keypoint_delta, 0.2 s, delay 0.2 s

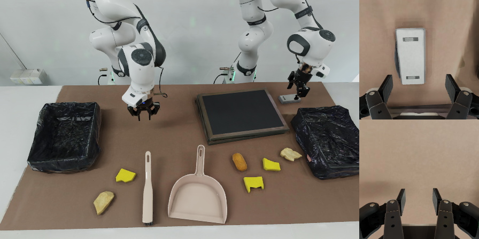R -162 765 585, -10 99 0, -98 -10 -16, 44. L 615 820 793, 1 100 -1, 13 -2 -99, 80. Camera 889, 0 80 60, 100 0 0

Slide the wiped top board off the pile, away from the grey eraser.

R494487503491501497500500500 L436495474513501508512498499
